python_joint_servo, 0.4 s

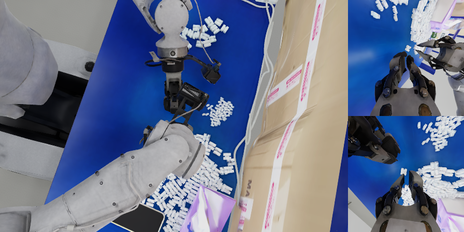R joints -29 -71 17 -71 -33 -27 69, 428 -14 39, -3 31 -95, 97 -21 -9, 11. L joints 62 -58 -41 -84 -18 14 -35, 402 40 35, 26 -76 -59, 21 -56 80, 0. Camera 446 -127 790, -5 19 -98, 96 27 0
right.servo_j([-0.498, -1.239, 0.294, -1.242, -0.574, -0.480, 1.199])
right.gripper.move(0.011)
left.servo_j([1.080, -1.013, -0.712, -1.459, -0.316, 0.247, -0.607])
left.gripper.move(0.000)

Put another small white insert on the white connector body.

right.servo_j([-0.545, -1.324, 0.315, -1.237, -0.648, -0.026, 1.176])
right.gripper.move(0.010)
left.servo_j([1.186, -0.737, -0.879, -1.604, -0.420, 0.178, -0.739])
left.gripper.move(0.040)
